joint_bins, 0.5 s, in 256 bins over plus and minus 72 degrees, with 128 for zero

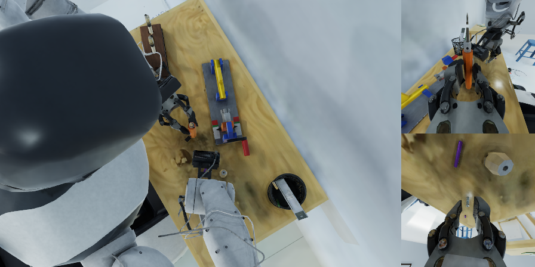R joints -32 -37 -15 -120 -38 26 66, 189 -177 24, 0 1 -100, 82 -57 0, 25. L joints 67 -48 -13 -86 71 -11 42, 244 2 120, 26 -97 0, -97 -26 -1, 18. Camera 155 -197 1359, 8 14 -99, 86 -51 0

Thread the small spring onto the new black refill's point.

128 128 128 128 128 127 128 42 128 128 128 128 128 128 128 0
